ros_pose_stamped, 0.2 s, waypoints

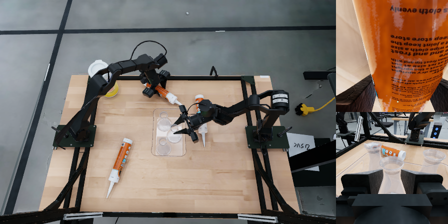R 3 -17 128, -32 91 -25, 95 33 -1, 32. L 266 54 20, -25 -33 -91, 80 -60 0, 46. Camera -290 1 1029, 39 1 -92, 0 -100 -1
right_pose: {position: {x: 0.0027, y: -0.0172, z: 0.1276}, orientation: {x: -0.463, y: -0.643, z: -0.351, w: 0.500}}
right_gripper: {position: 0.0318}
left_pose: {position: {x: 0.2658, y: 0.0544, z: 0.0203}, orientation: {x: 0.874, y: 0.438, z: -0.189, w: 0.094}}
left_gripper: {position: 0.0463}

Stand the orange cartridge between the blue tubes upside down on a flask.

right_gripper: {position: 0.0560}
left_pose: {position: {x: 0.2660, y: 0.0546, z: 0.0204}, orientation: {x: 0.874, y: 0.438, z: -0.189, w: 0.095}}
left_gripper: {position: 0.0015}
